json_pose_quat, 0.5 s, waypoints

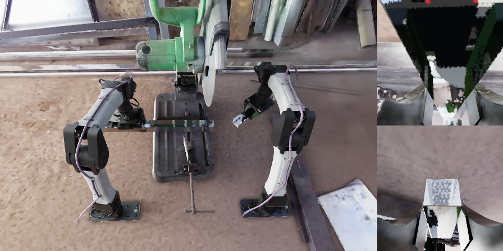R 394 -286 119, -1 0 -100, -84 -55 1, 39. L 337 204 118, -6 -8 -99, 100 3 -7, 39. Camera -121 23 910, 50 -2 -86, -3 -100 1
{"right": {"position": [0.394, -0.286, 0.119], "rotation": [0.003, 0.880, -0.475, -0.004], "gripper": 0.039}, "left": {"position": [0.337, 0.204, 0.118], "rotation": [0.006, 0.694, 0.718, -0.052], "gripper": 0.039}}

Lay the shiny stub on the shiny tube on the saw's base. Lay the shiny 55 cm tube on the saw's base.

{"right": {"position": [0.376, -0.277, 0.149], "rotation": [0.003, 0.800, -0.600, -0.006], "gripper": 0.000}, "left": {"position": [0.340, 0.170, 0.124], "rotation": [0.056, 0.688, 0.722, -0.058], "gripper": 0.000}}
